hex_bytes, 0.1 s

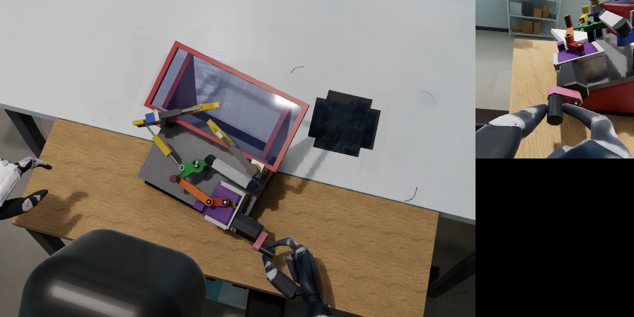R 54 1231 365, -82 25 51, 49 -13 86, 14, tips 1 94 167, 1 132 180, -12 97 120, -32 101 120, -51 103 119. L -346 1101 457, 64 69 34, 18 -57 80, 38, tips -13 106 157, -14 165 162, 5 116 106, 20 117 104, 41 119 105. Camera 1315, 0 91 41, 100 0 0

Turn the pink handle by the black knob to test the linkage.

7F1802808800800800FFF8008008008008008008008008008008008008008008008008008008008008008F0800800800800800800800800800800800800800800800
